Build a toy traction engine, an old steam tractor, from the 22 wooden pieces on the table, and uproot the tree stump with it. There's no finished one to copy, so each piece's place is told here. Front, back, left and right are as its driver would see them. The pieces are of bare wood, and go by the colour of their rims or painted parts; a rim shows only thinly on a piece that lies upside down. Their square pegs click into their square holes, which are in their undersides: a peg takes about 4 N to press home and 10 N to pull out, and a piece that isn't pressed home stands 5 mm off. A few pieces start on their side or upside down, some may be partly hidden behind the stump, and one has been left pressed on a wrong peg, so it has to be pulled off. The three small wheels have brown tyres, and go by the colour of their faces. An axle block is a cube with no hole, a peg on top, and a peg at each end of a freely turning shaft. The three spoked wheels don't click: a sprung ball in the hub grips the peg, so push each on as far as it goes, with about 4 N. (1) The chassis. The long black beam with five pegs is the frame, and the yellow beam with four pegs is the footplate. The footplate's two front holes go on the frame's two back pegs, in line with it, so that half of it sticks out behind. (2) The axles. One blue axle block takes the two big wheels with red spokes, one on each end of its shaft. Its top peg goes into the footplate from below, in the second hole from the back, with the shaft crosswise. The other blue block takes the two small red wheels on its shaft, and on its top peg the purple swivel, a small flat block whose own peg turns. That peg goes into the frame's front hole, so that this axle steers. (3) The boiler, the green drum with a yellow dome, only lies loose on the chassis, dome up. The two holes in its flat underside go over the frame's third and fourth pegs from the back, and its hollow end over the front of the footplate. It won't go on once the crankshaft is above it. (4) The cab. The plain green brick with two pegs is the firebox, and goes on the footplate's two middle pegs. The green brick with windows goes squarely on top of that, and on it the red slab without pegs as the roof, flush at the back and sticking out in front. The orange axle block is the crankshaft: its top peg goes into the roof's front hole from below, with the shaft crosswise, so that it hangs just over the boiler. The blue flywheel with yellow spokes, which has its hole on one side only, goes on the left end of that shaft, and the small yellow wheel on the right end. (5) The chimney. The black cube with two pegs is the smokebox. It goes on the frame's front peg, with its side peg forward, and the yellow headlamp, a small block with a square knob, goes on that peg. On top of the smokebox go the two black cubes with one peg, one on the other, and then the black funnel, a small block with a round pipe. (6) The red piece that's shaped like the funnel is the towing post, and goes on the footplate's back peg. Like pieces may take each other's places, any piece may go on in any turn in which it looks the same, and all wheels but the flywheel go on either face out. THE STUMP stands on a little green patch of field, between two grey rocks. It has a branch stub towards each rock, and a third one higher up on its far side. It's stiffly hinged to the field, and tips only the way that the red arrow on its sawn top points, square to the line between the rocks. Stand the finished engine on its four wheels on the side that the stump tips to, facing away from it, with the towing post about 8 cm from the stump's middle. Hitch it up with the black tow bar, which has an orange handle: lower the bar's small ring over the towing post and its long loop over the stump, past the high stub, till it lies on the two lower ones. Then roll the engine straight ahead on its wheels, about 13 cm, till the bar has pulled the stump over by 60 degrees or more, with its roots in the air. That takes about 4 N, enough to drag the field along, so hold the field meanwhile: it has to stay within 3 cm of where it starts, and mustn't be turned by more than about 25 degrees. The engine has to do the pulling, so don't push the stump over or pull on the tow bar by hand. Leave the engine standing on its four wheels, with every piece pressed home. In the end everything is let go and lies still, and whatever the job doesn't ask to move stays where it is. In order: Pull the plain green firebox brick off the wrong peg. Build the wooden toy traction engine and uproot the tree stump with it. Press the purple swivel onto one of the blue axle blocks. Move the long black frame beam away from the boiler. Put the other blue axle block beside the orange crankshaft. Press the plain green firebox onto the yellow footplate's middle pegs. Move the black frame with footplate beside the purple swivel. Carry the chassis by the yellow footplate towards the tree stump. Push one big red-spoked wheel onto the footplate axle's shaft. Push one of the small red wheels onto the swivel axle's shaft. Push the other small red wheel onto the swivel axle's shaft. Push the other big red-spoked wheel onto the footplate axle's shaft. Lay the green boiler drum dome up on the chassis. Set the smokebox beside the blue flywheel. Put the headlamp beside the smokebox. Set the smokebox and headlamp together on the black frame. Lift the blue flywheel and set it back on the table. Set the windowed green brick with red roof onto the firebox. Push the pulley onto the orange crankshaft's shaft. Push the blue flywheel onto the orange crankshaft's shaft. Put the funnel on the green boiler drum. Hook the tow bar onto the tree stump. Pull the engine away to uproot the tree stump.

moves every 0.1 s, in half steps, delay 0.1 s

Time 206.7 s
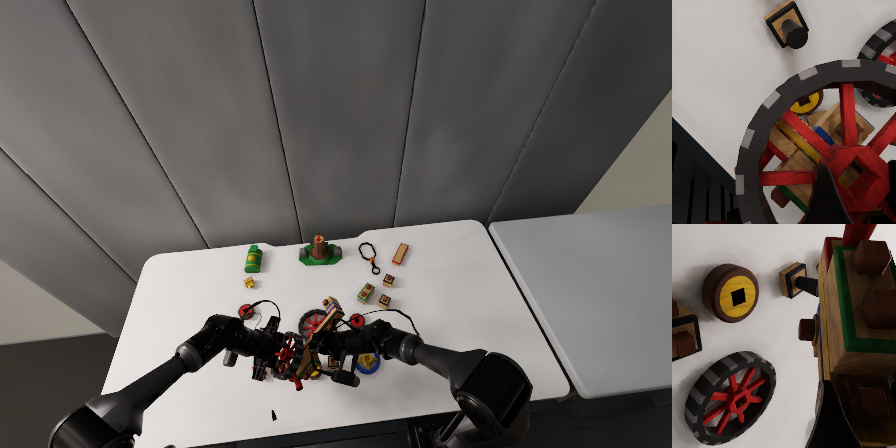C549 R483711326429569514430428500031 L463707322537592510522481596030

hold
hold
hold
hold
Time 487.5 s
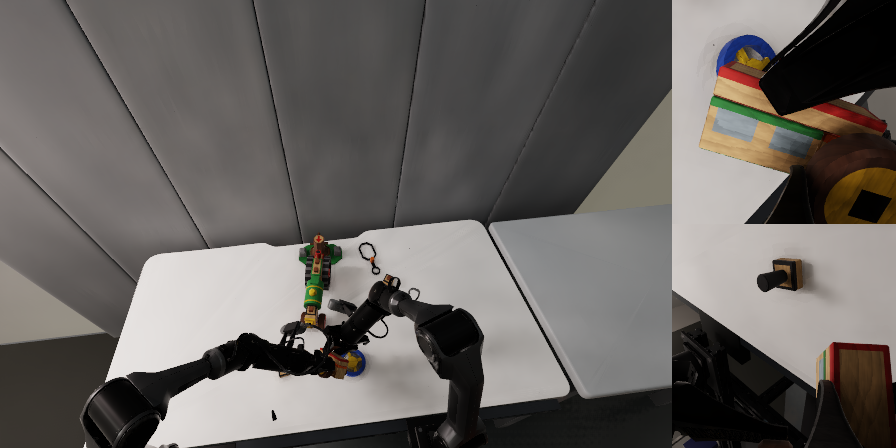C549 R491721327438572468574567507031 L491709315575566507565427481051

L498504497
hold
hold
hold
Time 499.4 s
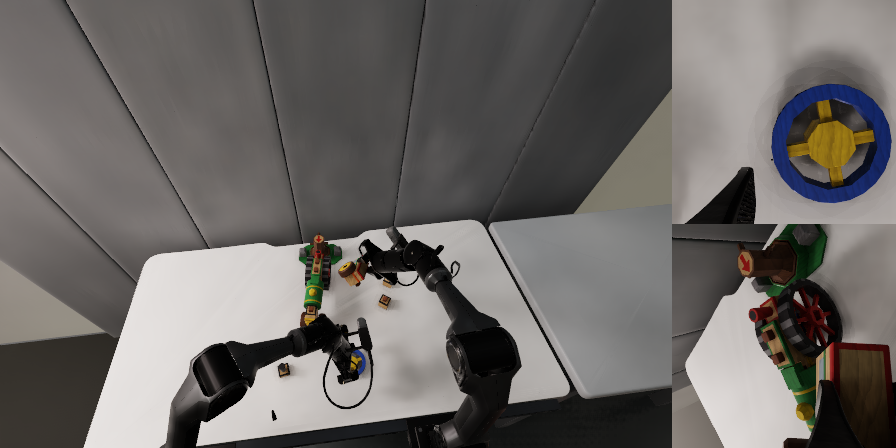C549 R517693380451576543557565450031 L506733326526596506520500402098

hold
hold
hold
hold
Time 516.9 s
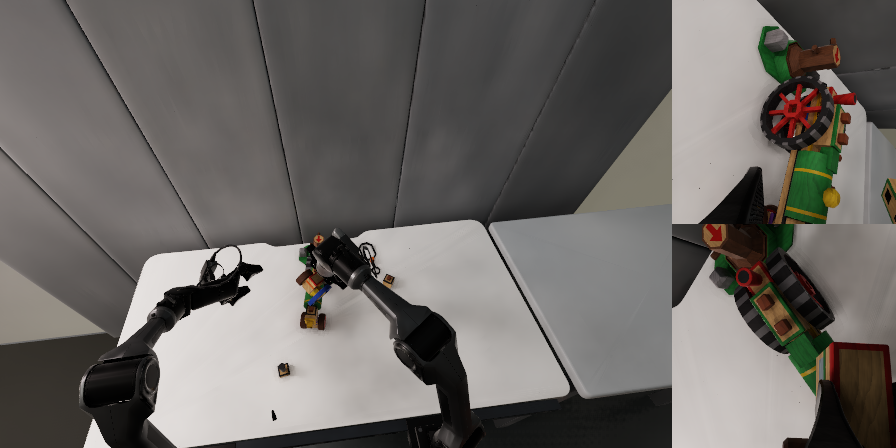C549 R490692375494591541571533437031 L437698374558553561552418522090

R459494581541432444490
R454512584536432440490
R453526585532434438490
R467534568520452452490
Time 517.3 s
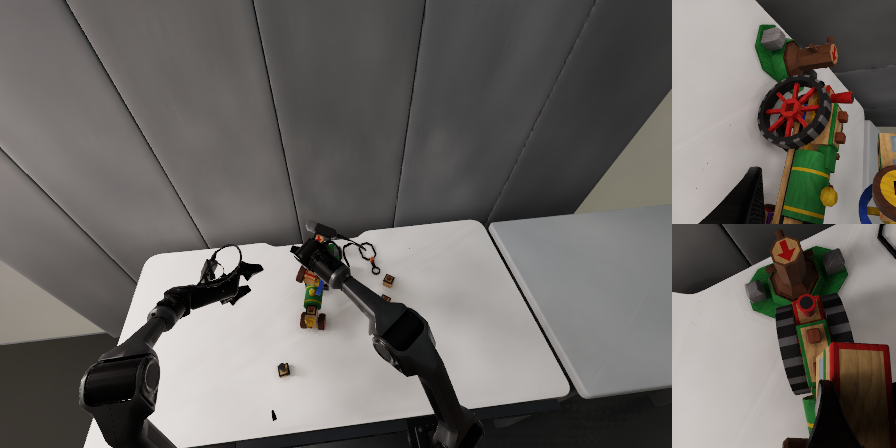C549 R483694388501583556595517473031 L437698374559553561552417522090

R485538545510472466490
R496522525507488483490
R497502517509494491490
R498488514509496496490
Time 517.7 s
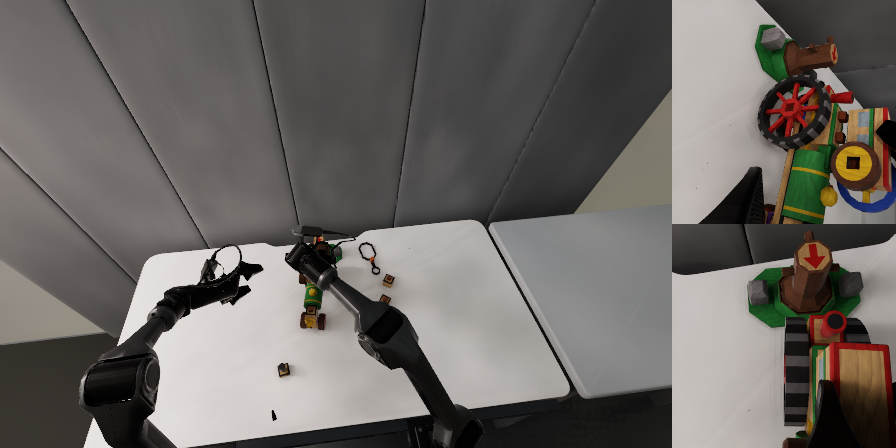C549 R480702393506581558599501489031 L437698374559553561552417522090

R497486512508496497490
R495488511508496497490
R494488512508496497490
R495490511506496498490
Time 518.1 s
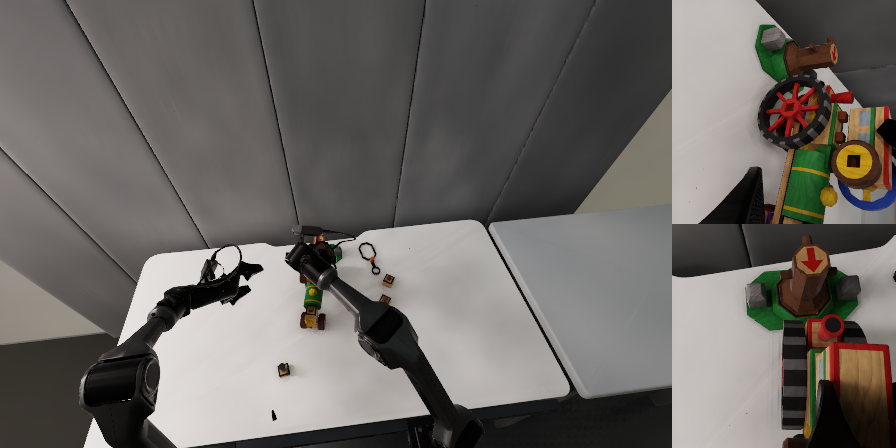C549 R481701394506580559599500489031 L437698374559553561552417522090

R495492506504496499490
R495496503
R496498501
hold
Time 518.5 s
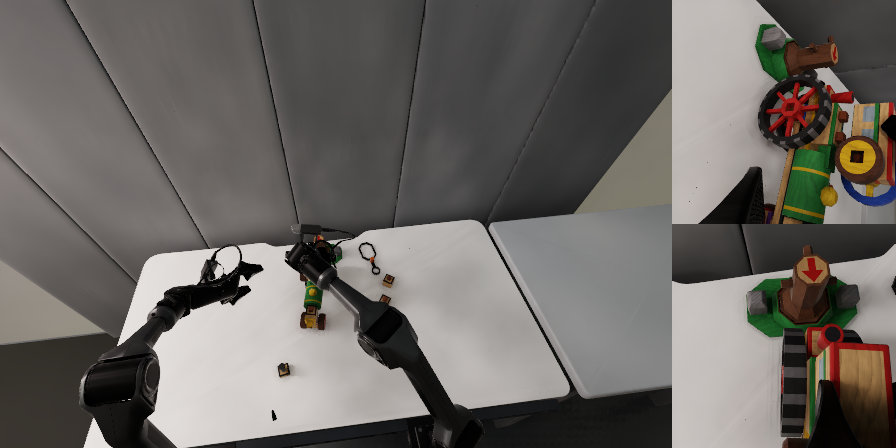C549 R480700395506579561600499490031 L437698374559553561552417522090

hold
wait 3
R501502502
R500500503503498500490
R501506504
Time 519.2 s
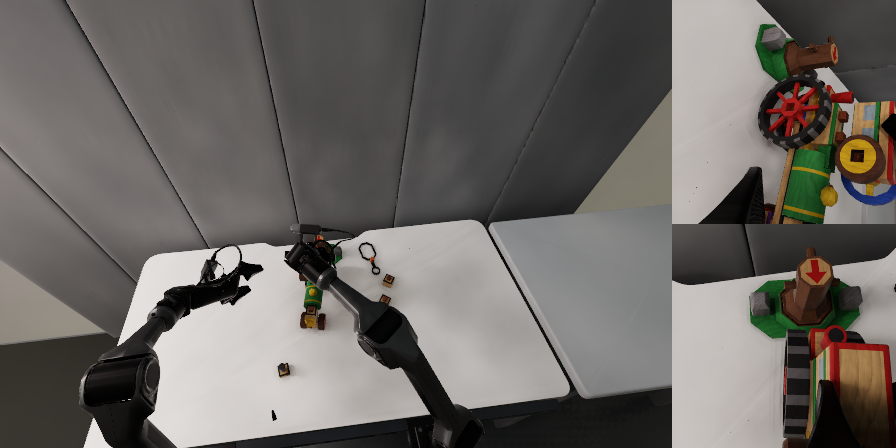C549 R480700395506579562600500491031 L437698374559553561552417522090

R502510503
R505504504
R505498504
R505492504
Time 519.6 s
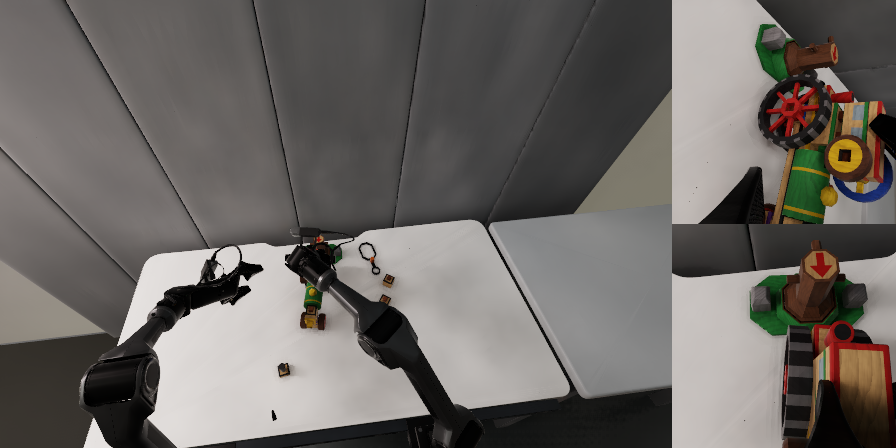C549 R479703395505579562600499493031 L437698374559553561552417522090

R505494504
R504494502
R506492501
R506494501
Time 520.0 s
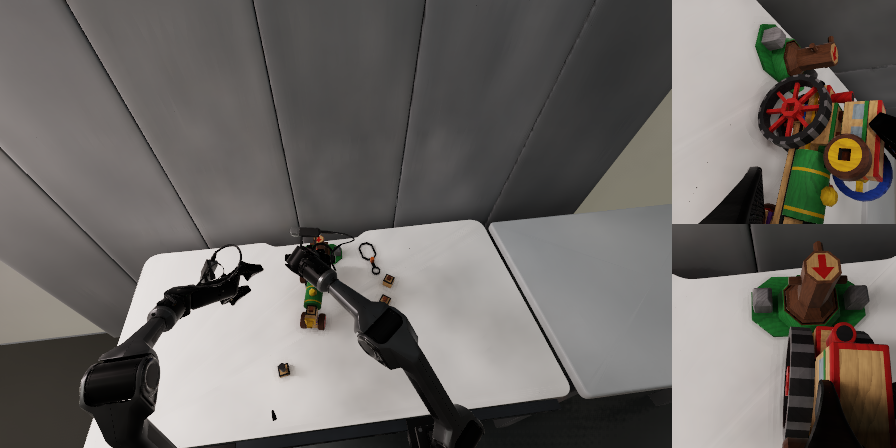C549 R479703395505578562600499494031 L437698374559553561552417522090

R506494501
R506494501
R504494502
R504494502
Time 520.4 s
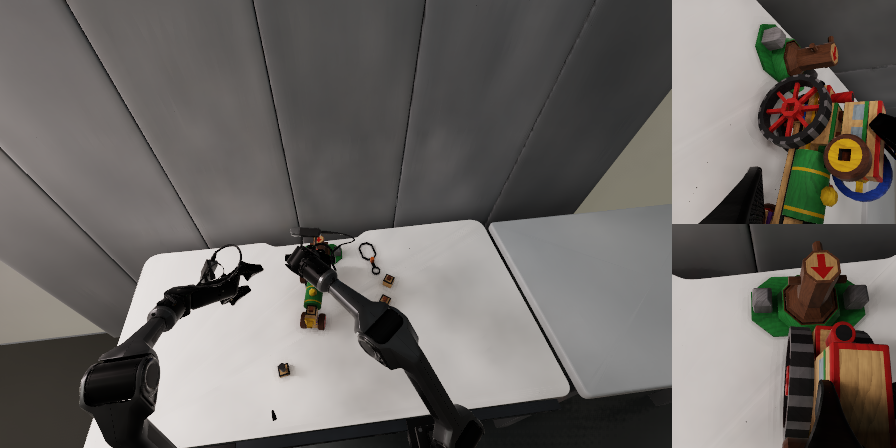C549 R479703395505578562600499493031 L437698374559553561552417522090

R504494502
R503494500
hold
hold
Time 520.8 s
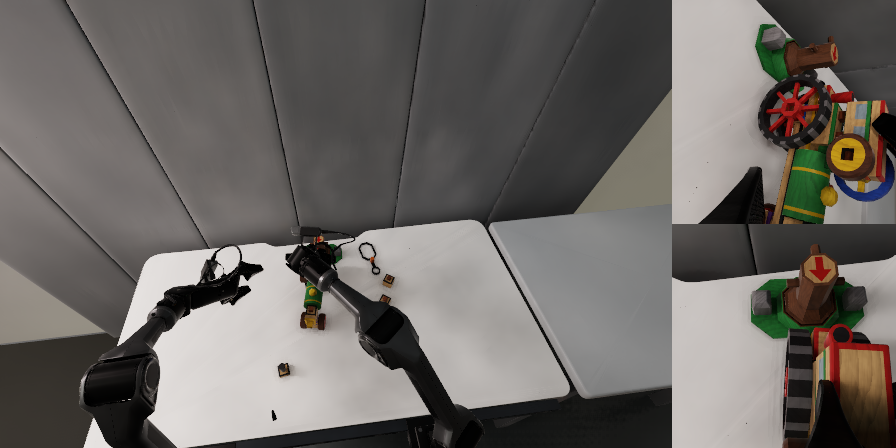C549 R480703395505578562600500493031 L437698374559553561552417522090

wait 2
R499496496497502500490
R496492491
R496492491
R492498489
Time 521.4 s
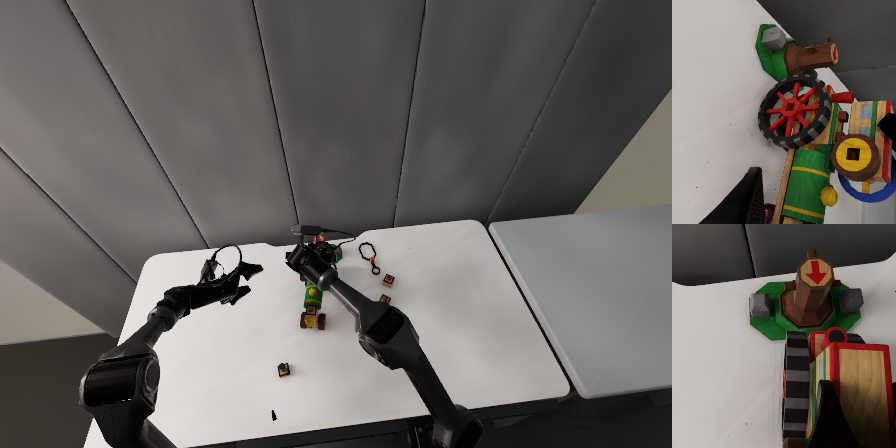C549 R480701395505578563600500491031 L437698374559553561552417522090

R494502495
R498504501
R498506501
R498510501
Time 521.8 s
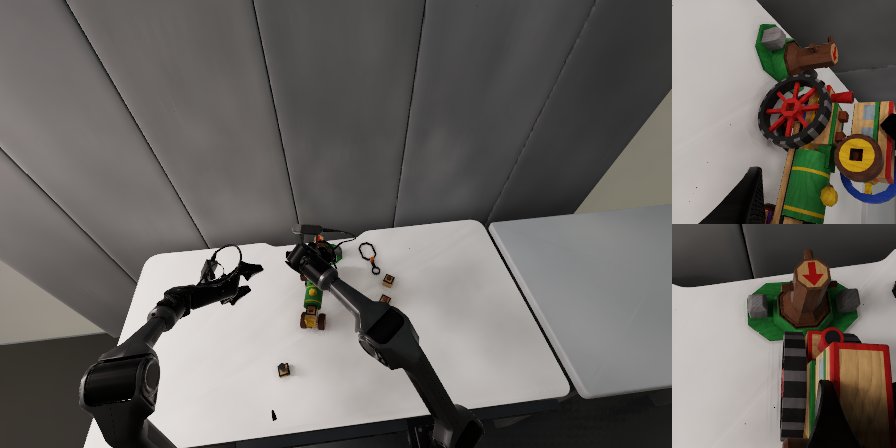C549 R481701395506578562600500491031 L437698374559553561552417522090

R496512501
R496514501
R496516501
R496518501
R496516501
R496514501
R496514501
R494514499
R494514499
R496512498
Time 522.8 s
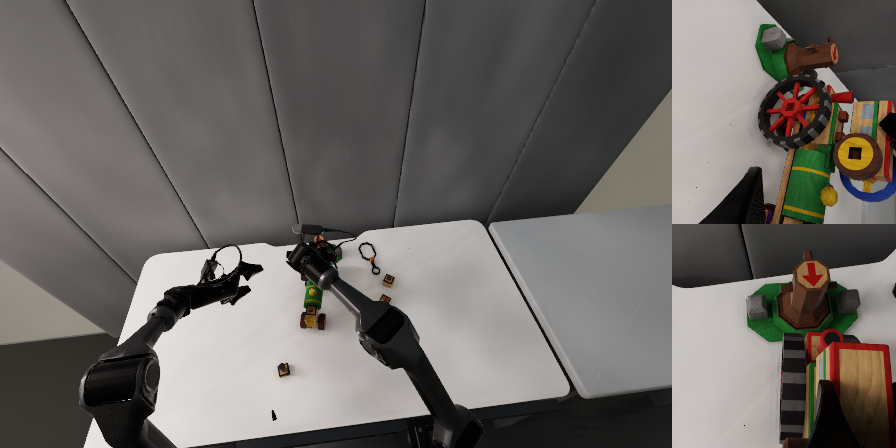C549 R481701396506578563600500491031 L437698374559553561552417522090

R496512498
R499510498
R499506498
R500504500
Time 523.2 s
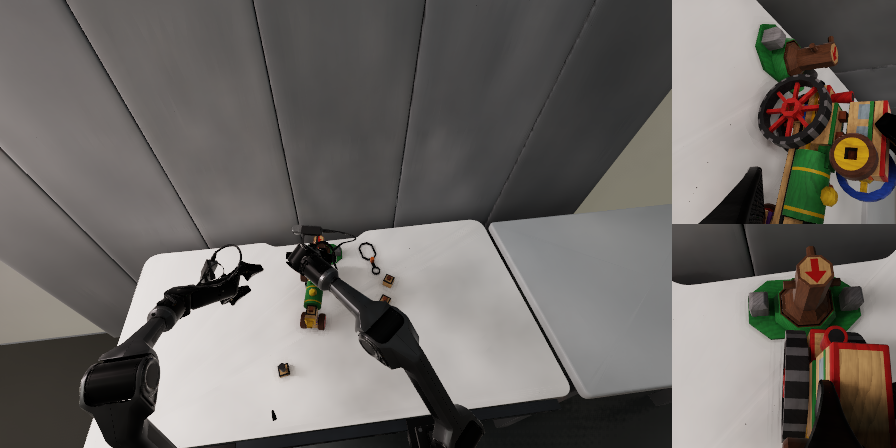C549 R480702396505578562600500491031 L437698374559553561552417522090

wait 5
R500502500
hold
R500504500
hold
hold
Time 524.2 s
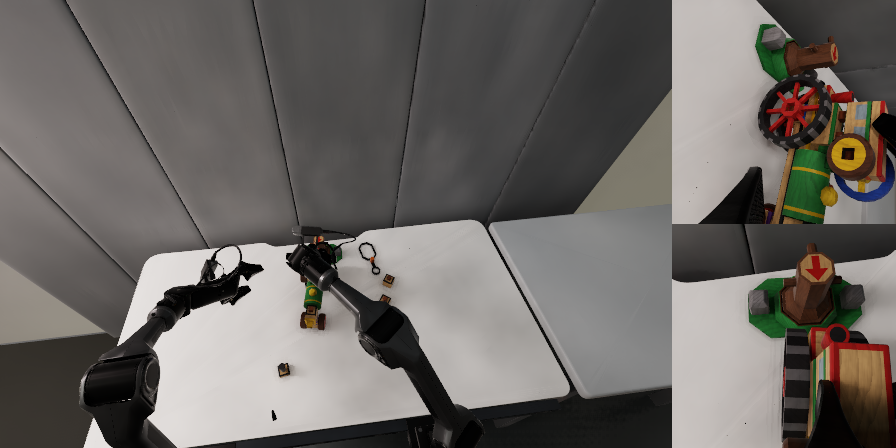C549 R480703395505579562600500492031 L437698374559553561552417522090

R500502500
hold
hold
R501500502
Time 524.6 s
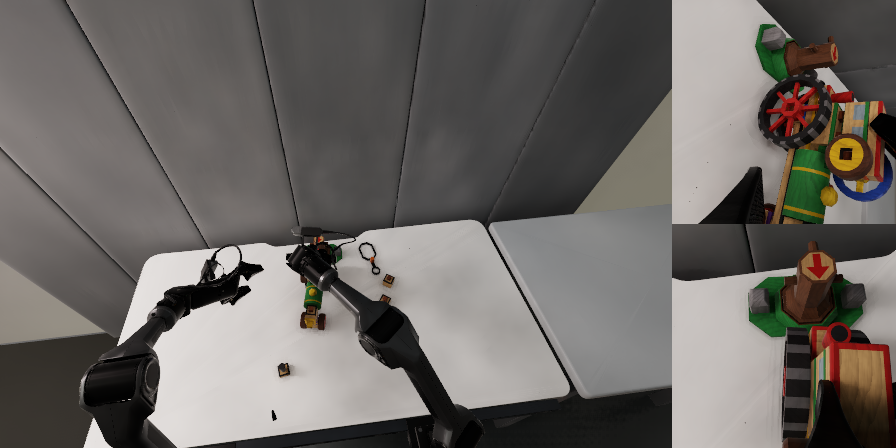C549 R480703395505579562600500492031 L437698374559553561552417522090

R501502502
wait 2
R500504500
R500506500
R500506500
R502508499
R502508499
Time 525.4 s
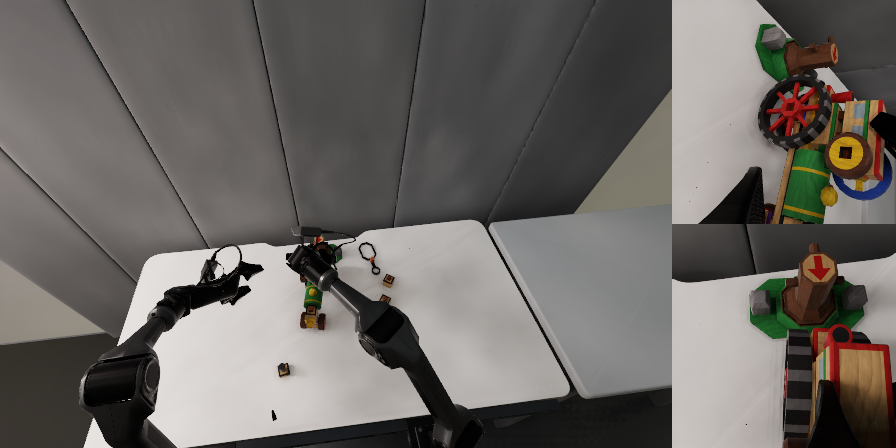C549 R480703396505578562600500492031 L437698374559553561552417522090

R502508499
R503508498
R502508496
R500508497
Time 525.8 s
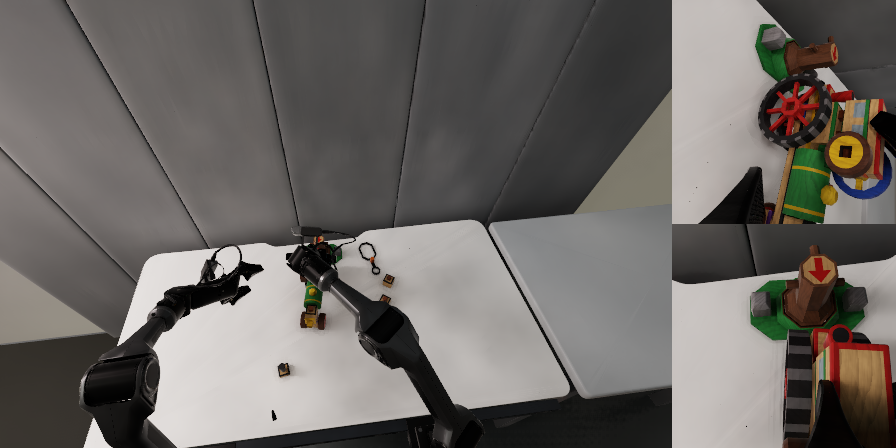C549 R480703396504578563600500492031 L437698374559553561552417522090

R500508497
R500508497
R500506497
R500506497
R502506499
R502506499
R502506499
R502504499
R502504499
R502504499
R502504499
R502504499
R502504499
R502504499
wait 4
R499490498
R497480500
R491472494
R485464489
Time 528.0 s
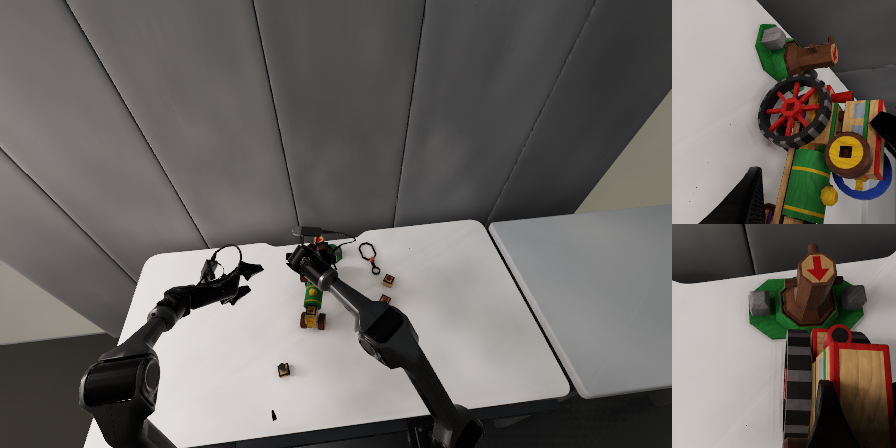C549 R480704396505579562600500491031 L437698374559553561552417522090

R489468495
R493466505507498503490
R494464509508498504490
R493462507509498506490
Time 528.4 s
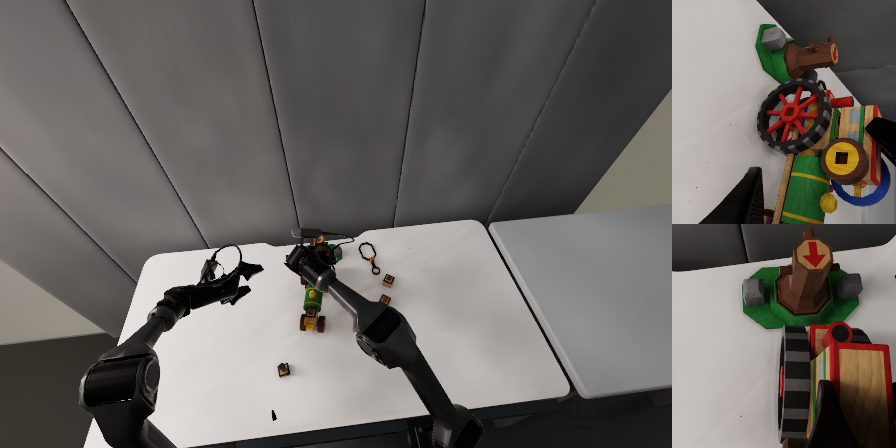C549 R480705394508580559599498490031 L437698374559553561552417522090

R493462507509496506490
R491462509509498506490
R493462507509498506490
R493462507509498506490
R493464507508498504490
R493466507508498504490
R495468506508498504490
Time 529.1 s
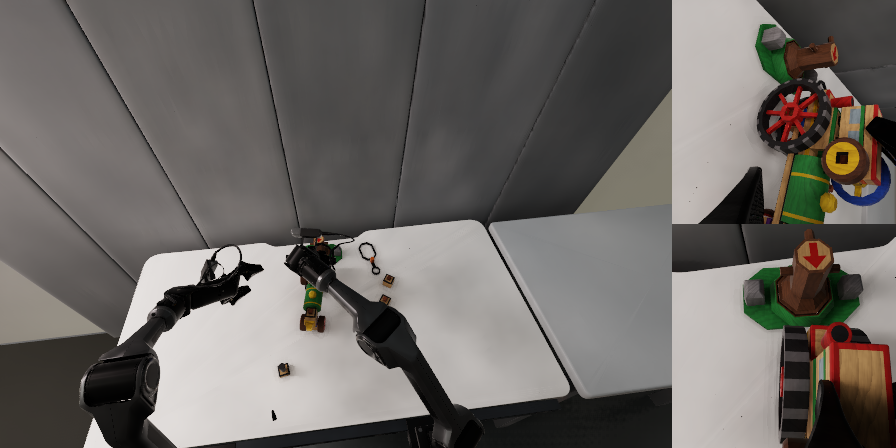C549 R480704394507580560600498490031 L437698374559553561552417522090

R495476503505498504490
R495484503
R497494502
hold
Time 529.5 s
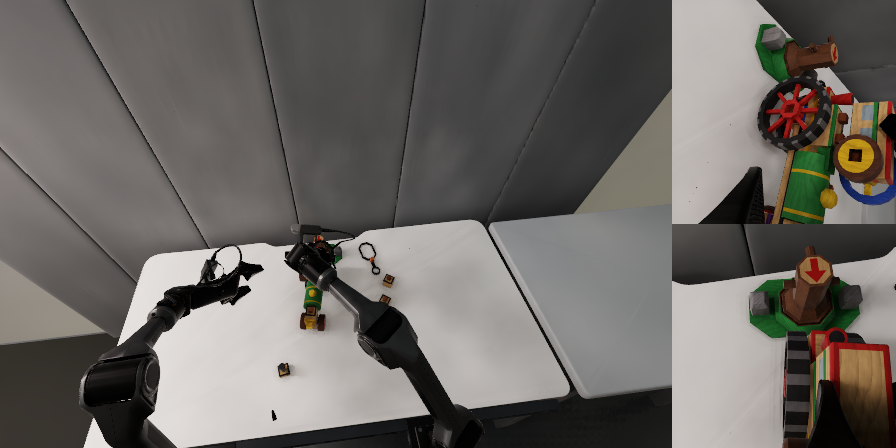C549 R480701395506579561600500490031 L437698374559553561552417522090

hold
hold
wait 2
R508502501
R515504504500500497490
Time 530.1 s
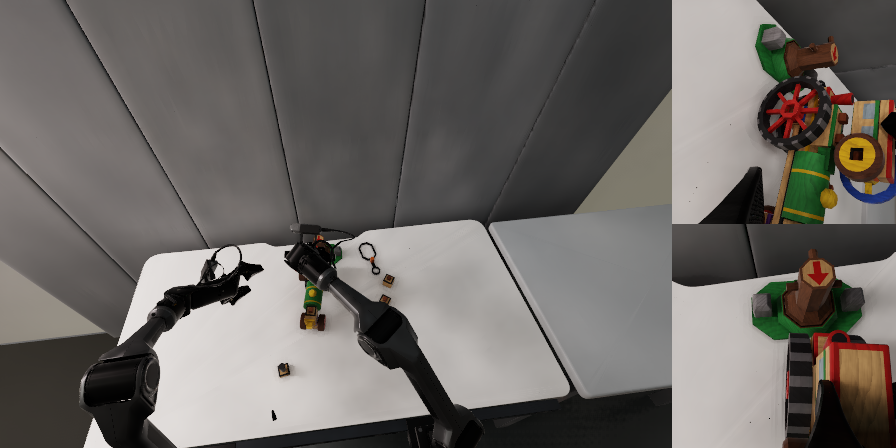C549 R479700395505578562600501491031 L437698374559553561552417522090

R512508503
R507510503
R503510500
R499510498
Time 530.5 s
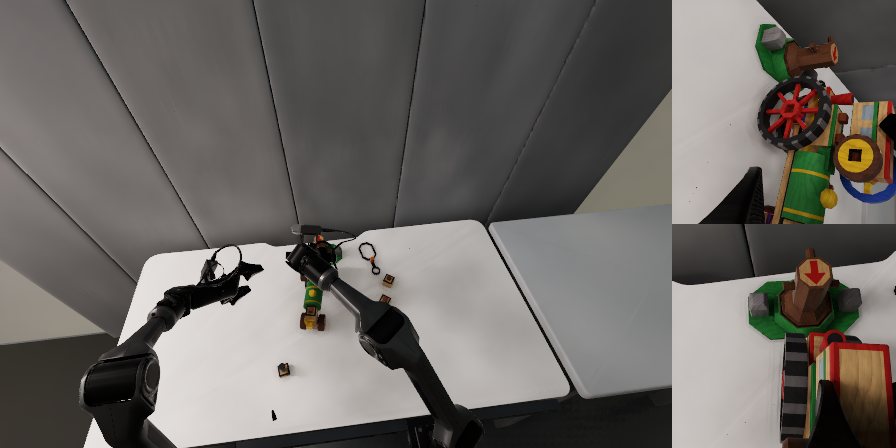C549 R480701395505578562600499492031 L437698374559553561552417522090

R499510498
R498510497
R500510497
R502508499
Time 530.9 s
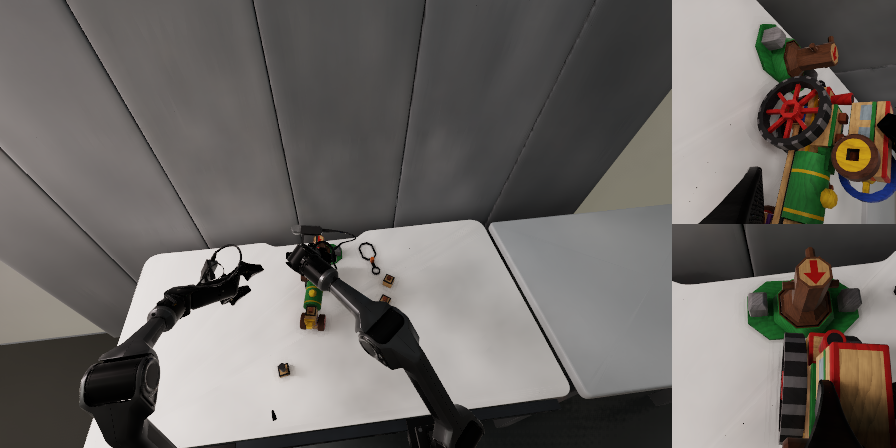C549 R481702395506578562600499492031 L437698374559553561552417522090

R502506499
R500504500
R500504500
R500504500
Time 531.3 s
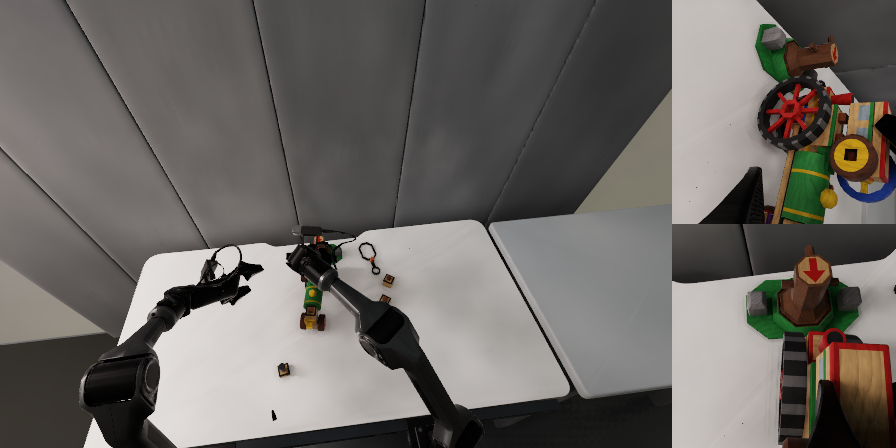C549 R481702395506578562600499492031 L437698374559553561552417522090

hold
hold
hold
hold
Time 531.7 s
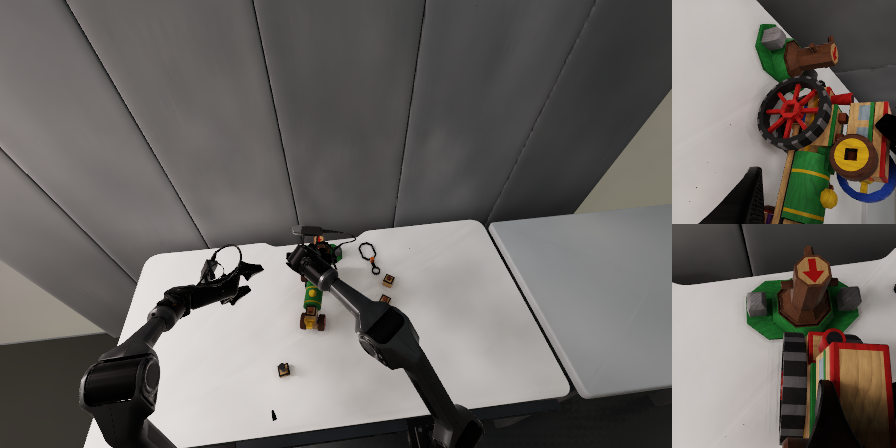C549 R481702395506578562600500491031 L437698374559553561552417522090

hold
R500504500
R500506500
R500506500
R500508500
R500508500
R500508500
R500508500
R500508500
R500508500
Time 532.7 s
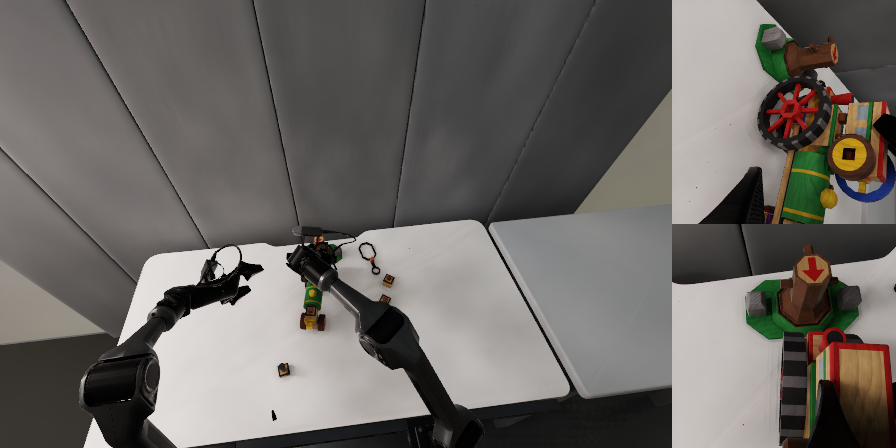C549 R481703395506578562600500491031 L437698374559553561552417522090

R500506500
R500504500
hold
R500504500
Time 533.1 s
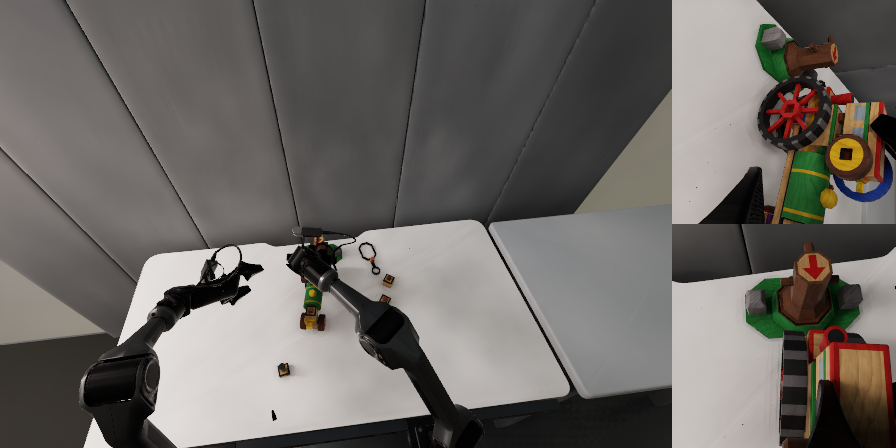C549 R481703395506578562600499491031 L437698374559553561552417522090

R500504500499500498490
hold
R500504500
R500506500
R500506500
R500508500
R500510500
R500508500
R500508500
R500508500
R500510500
R500508500
R500508500
R500508500
R500508500
R502506499
R500506497
R500506497
R500506497
R500506497
R502506499
R502504499
R500504497
R500504497
R500504497
R502504499
R502504499
R502504499
R500504497
R503492500
R502480503
R507472507
R510466510
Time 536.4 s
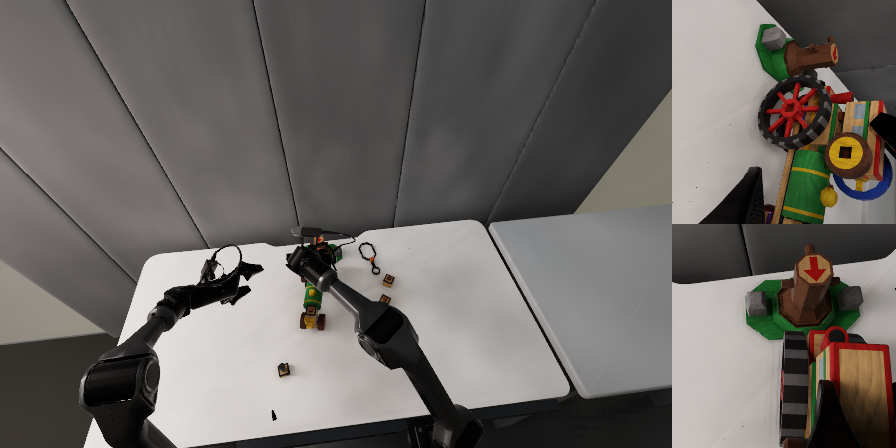C549 R480704396507578562600499491031 L437698374559553561552417522090

R506466508502500503490
R502460506506500505490
R501462504506500505490
R502462506506500505490
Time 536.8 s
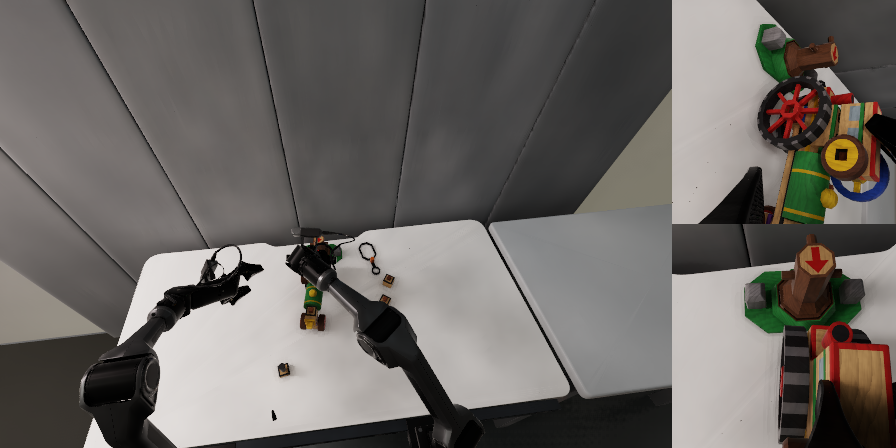C549 R480705395507580560600498492031 L437698374559553561552417522090

R502462506506500505490
R502462506506500505490
R502462506506500505490
R502462506506500505490
R502464506505500504490
R502466506505500504490
R501472504
R500480503
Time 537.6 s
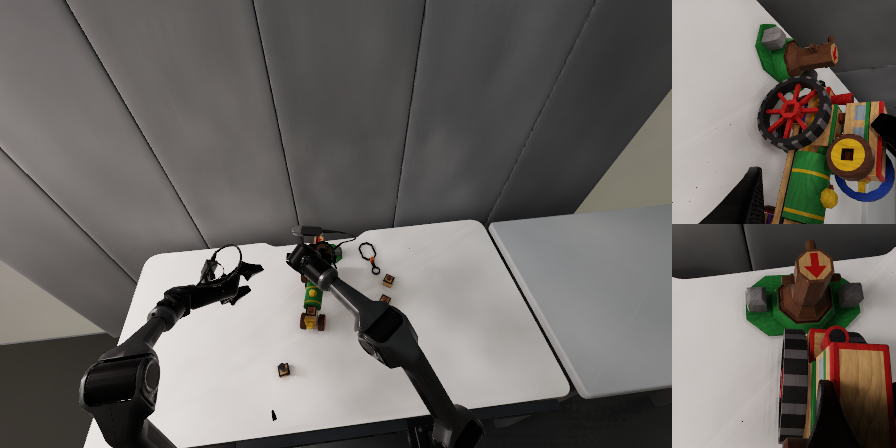C549 R481703396506579561600499492031 L437698374559553561552417522090

R498488501
R498496501
hold
hold
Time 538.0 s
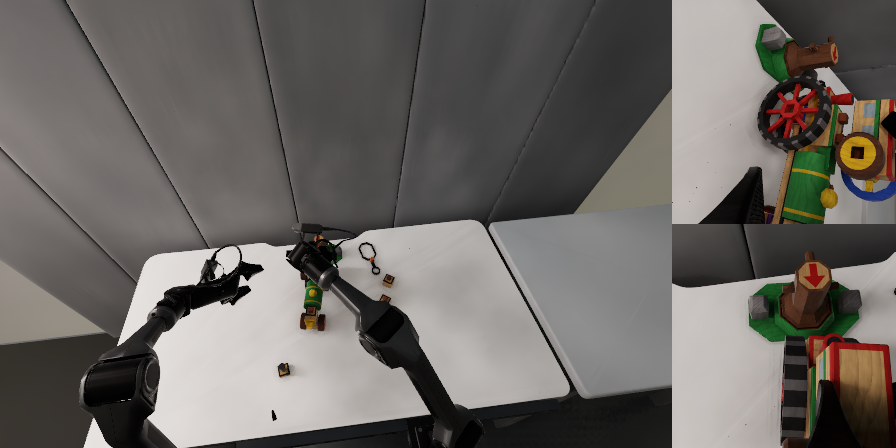C549 R481700396505578562600500492031 L437698374559553561552417522090

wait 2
R497504492
R497504485
R499508488
R502510496
R500508503
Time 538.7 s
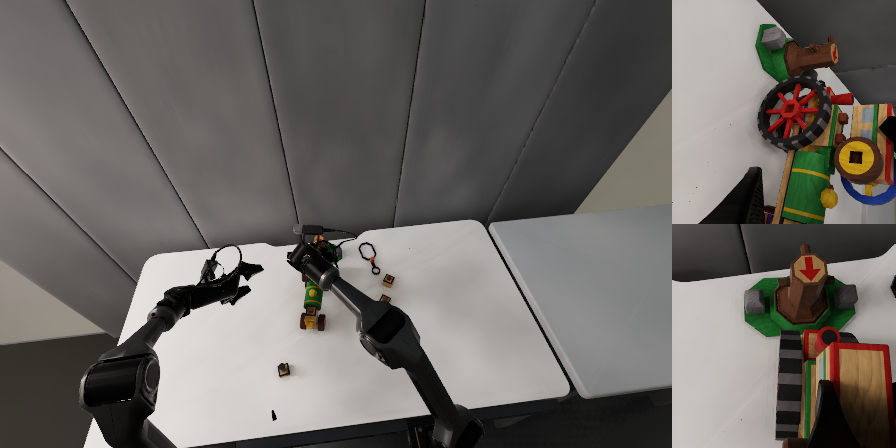C549 R482701395506579561600499491031 L437698374559553561552417522090

R499506506
R498506504
R498506504
R498504504
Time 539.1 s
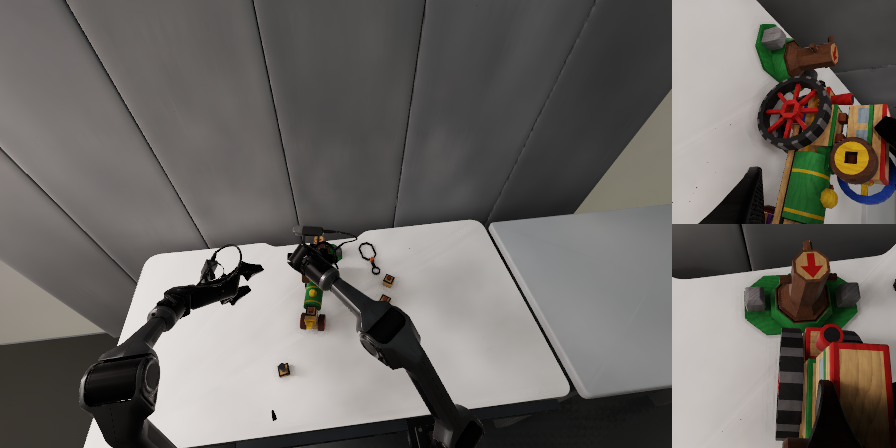C549 R481703395506579561600499492031 L437698374559553561552417522090

R500500503
hold
hold
hold
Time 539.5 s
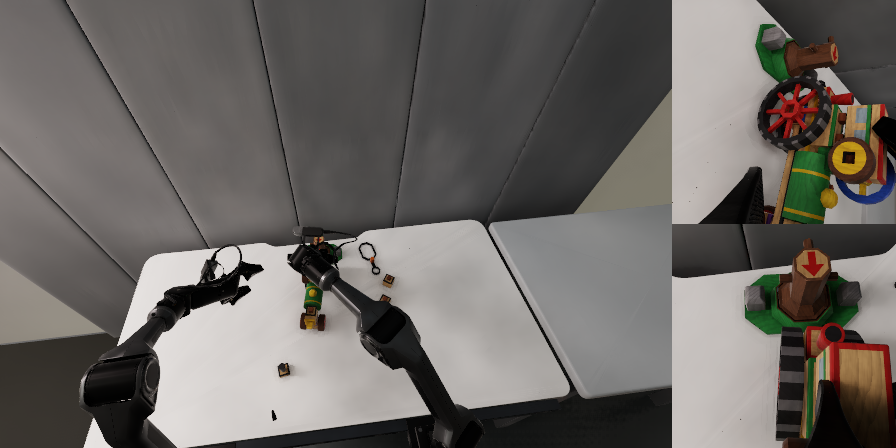C549 R481703395506579561600499492031 L437698374559553561552417522090

hold
hold
hold
hold
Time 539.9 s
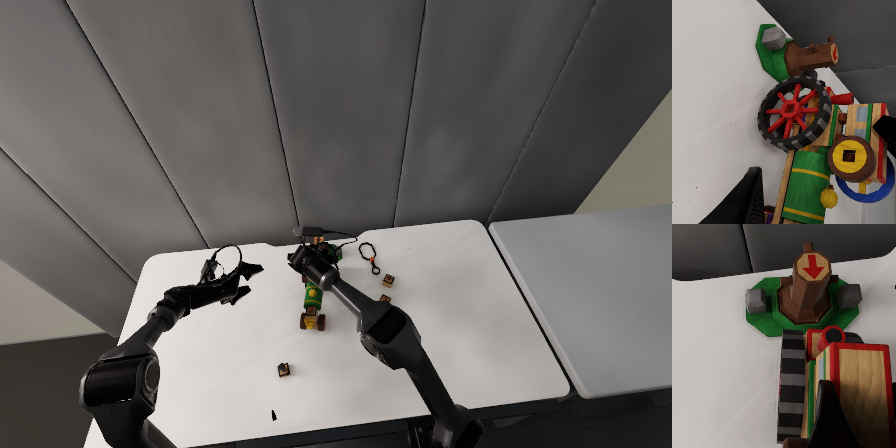C549 R481703395505578562600500492031 L437698374559553561552417522090

hold
R493494493
R486490488
R486488488
R489488488
R495494496
R501500502
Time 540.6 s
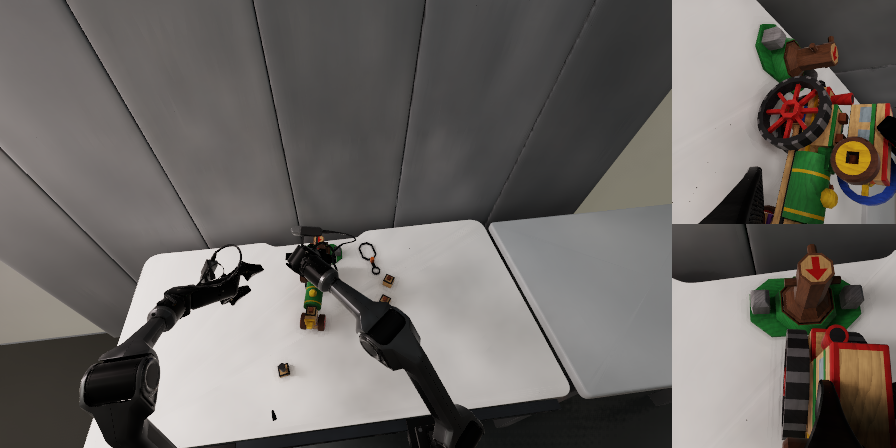C549 R480701394505578562600500492031 L437698374559553561552417522090

R505504504
R504510502
R503512500
R504514502
R502514503
